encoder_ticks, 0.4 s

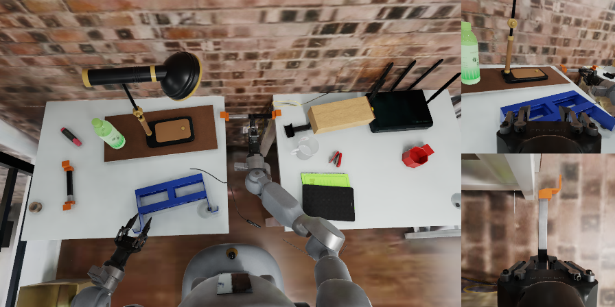R joints -39 78 -31 50 -36 -31 36, 700 -109 15, 100 1 1, -1 0 100, 16. L joints 150 -52 -58 -124 -45 -17 17, 273 308 131, 87 -36 -34, -34 -93 13, 50. Camera 168 5 1148, 31 -1 -95, -4 -100 0
1607,2937,1701,2615,1636,1700,2455,16,3750,1452,1387,640,1532,1857,2239,50

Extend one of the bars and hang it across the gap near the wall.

1609,2954,1705,2570,1638,1723,2476,0,3750,1452,1387,640,1532,1857,2239,51
